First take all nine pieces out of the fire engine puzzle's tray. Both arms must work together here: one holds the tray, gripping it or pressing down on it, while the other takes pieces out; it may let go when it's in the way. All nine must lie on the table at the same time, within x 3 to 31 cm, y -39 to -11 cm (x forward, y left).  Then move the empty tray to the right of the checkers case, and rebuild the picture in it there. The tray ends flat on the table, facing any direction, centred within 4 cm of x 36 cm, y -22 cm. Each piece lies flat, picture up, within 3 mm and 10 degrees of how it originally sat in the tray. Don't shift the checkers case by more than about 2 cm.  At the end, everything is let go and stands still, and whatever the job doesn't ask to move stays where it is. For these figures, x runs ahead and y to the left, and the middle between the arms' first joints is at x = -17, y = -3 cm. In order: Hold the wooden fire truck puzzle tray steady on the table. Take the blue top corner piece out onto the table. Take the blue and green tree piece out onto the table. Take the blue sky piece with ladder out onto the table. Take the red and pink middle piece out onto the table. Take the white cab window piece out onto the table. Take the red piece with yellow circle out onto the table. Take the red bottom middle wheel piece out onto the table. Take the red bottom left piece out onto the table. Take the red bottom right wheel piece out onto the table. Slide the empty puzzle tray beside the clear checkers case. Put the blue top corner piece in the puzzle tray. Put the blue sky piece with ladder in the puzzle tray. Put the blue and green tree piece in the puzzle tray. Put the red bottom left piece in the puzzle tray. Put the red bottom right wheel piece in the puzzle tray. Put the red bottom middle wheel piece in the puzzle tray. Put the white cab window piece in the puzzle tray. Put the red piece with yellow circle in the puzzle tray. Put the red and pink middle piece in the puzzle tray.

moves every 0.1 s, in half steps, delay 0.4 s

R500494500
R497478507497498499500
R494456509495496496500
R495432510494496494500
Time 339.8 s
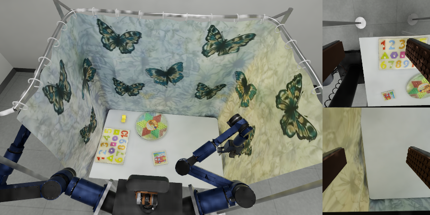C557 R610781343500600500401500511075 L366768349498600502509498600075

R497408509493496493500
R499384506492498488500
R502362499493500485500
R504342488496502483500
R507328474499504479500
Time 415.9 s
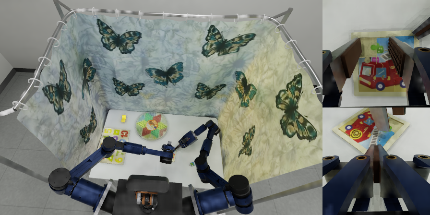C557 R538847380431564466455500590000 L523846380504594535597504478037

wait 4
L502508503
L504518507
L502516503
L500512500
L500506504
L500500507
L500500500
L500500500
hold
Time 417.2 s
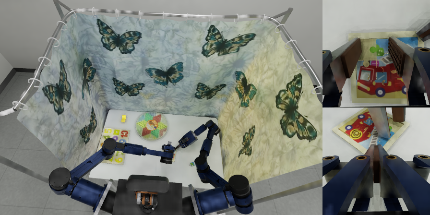C557 R538847380431564466455500590000 L523848380504593535597505478037

hold
hold
hold
L501496494
L503492486500502500500
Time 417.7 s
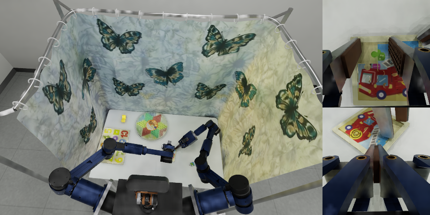C557 R538847380431564466455500590000 L523848382503594535598505478037

L503494491
L500502500
L498504501
hold
hold
hold
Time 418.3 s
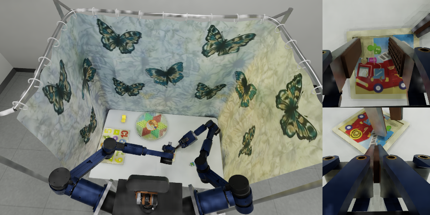C557 R538847380431564466455500590000 L524848379504594535597504477037

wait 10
L499506503
L499510506
L499506506
L500502507
L491502508
L483502506
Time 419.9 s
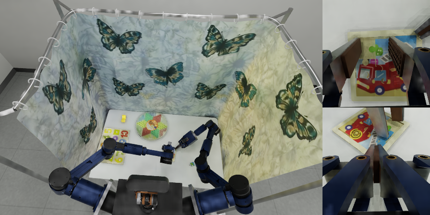C557 R538847380431564466455500590000 L523848380504594535597505477037

L484500505
L484500508
L484502505
L484502505
L491500504
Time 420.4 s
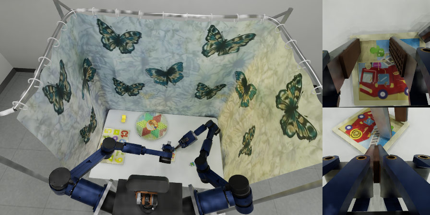C557 R538847380431564466455499590000 L522849382505593535597504477039

L494496502
L498492501
L503494501
L508496497501500497500
L509498496
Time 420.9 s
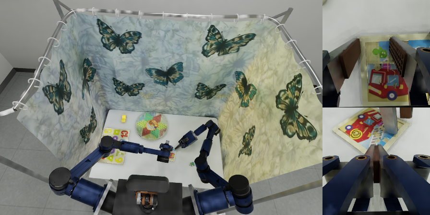C557 R538847380431564466455499590000 L519849383504593535597504477039

L508500495
L506500498499500498500
L508498497
L506498498
L506500498499500498500
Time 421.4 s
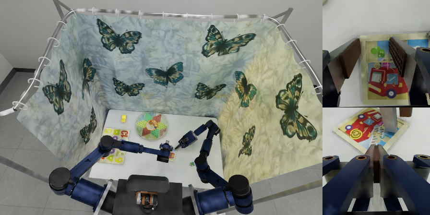C557 R538847380431564466455499590000 L520848382505594535597504477039

L505500497
L503498498
L504498500501500497500
L504498500
L504500500
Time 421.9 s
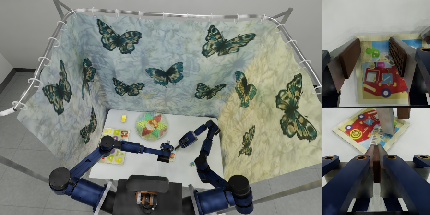C557 R538847380431564466455499590000 L521848382506594534597502477039

L506500498
L505498497
L502500499
L500504500
L500504500
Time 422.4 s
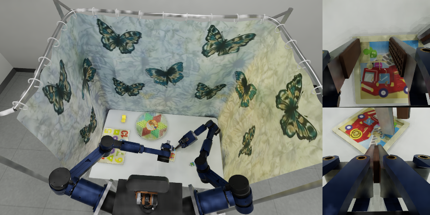C557 R538847380431564466455499590000 L522847382507594534597501477039

hold
hold
hold
hold
hold
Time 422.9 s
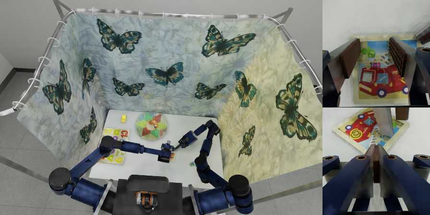C557 R538847380431564466455499590000 L523848382507594534597501478039

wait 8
L502502499
L503502498
L503502498
L503504498
hold
hold
L500504500
hold
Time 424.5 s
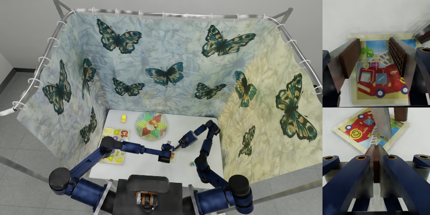C557 R538847380431564466455499590000 L524848381507594534597501477039

L500500500499500498495
L500500500499500498495
L498500501500500500495
L500500500500500500495
L500500500500500500495
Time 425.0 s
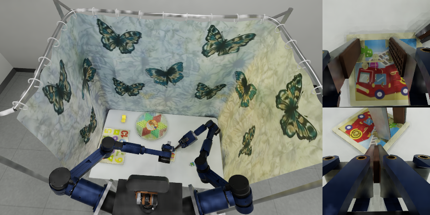C557 R538847380431564466455499590000 L524849381508594534597500477038

L500500500500500500495
L500500500500500500495
L500500500500500500495
hold
hold
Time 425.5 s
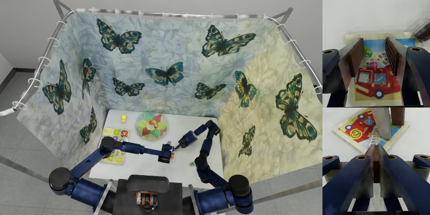C557 R538847380431564466455499590000 L524849381508594534597500477029

hold
L500502500500500500508
L500504500
hold
hold
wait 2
